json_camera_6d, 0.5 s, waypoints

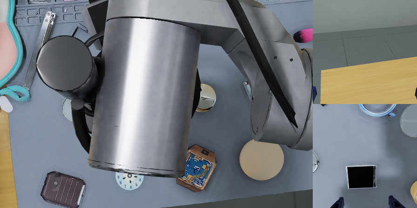R -18 2 654, -8 1 100, 92 -37 8, 47. L -255 -224 474, 11 -94 31, 99 12 4, 103. Camera 703, 8 -1 -100
{"right": {"position": [-0.018, 0.002, 0.654], "rotation": [-0.373, -0.927, -0.024, 0.924, -0.374, 0.078], "gripper": 0.047}, "left": {"position": [-0.255, -0.224, 0.474], "rotation": [0.073, -0.303, -0.950, 0.992, 0.125, 0.036], "gripper": 0.103}}

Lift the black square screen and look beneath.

{"right": {"position": [-0.023, 0.002, 0.653], "rotation": [-0.376, -0.926, -0.023, 0.923, -0.377, 0.077], "gripper": 0.048}, "left": {"position": [-0.255, -0.224, 0.474], "rotation": [0.073, -0.303, -0.950, 0.992, 0.125, 0.036], "gripper": 0.103}}
